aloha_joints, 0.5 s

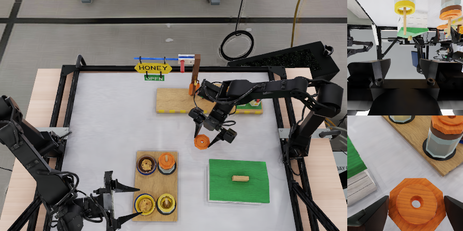R joints -21 97 58 -36 -42 -68, 14 -107 92, -56 43 -71, 60 80 0, 56. L joints -51 90 53 6 -57 -26, -215 106 208, 16 -95 -27, 99 16 1, 59. Camera -314 8 1000, 43 -1 -90, 0 -100 1
[-0.894, 1.562, 0.920, 0.102, -1.002, -0.459, 0.75, -0.375, 1.698, 1.019, -0.628, -0.738, -1.195, 0.70]

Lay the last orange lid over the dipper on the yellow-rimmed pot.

[-0.894, 1.562, 0.920, 0.102, -1.002, -0.459, 0.75, -0.356, 1.706, 1.063, -0.648, -0.731, -1.167, 0.61]
